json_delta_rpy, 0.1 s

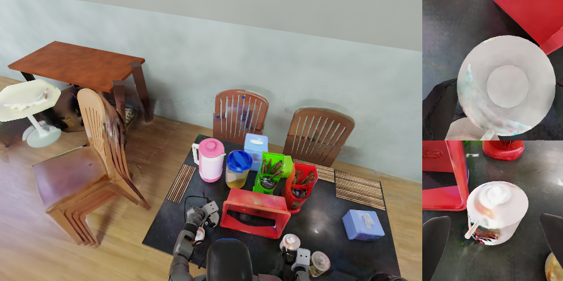R 178 -336 96, 88 -16 -44, -18 -98 0, 80. L 357 30 46, 23 -49 -84, -91 -42 0, 75. Camera -111 69 1151, 67 -4 -74, -4 -100 2

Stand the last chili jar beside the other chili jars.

{"right": {"position": {"x": 9.6, "y": -0.9, "z": -10.3}, "rotation": {"roll": 0.0, "pitch": -0.4, "yaw": -1.7}, "grip": 0.99}, "left": {"position": {"x": -1.0, "y": 2.9, "z": 12.5}, "rotation": {"roll": -0.3, "pitch": 0.0, "yaw": 0.2}, "grip": 0.93}}
